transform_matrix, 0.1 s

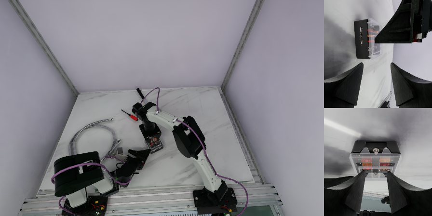R 298 -19 53, 1 0 -100, 41 -91 0, 44. L 219 17 59, 89 -38 -24, 12 -31 94, 57. Camera -91 -61 842, 62 -2 -78, -5 -100 -1
right matrix: 0.913 0.408 0.008 0.298 0.408 -0.913 0.004 -0.019 0.009 -0.001 -1.000 0.053; gripper: 0.044
left matrix: 0.436 0.120 0.892 0.219 0.870 -0.311 -0.383 0.017 0.231 0.943 -0.240 0.059; gripper: 0.057

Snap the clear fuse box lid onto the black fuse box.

right matrix: 0.913 0.409 -0.004 0.298 0.408 -0.912 -0.025 -0.021 -0.014 0.021 -1.000 0.033
left matrix: 0.421 0.124 0.899 0.220 0.884 -0.277 -0.376 0.018 0.202 0.953 -0.226 0.065
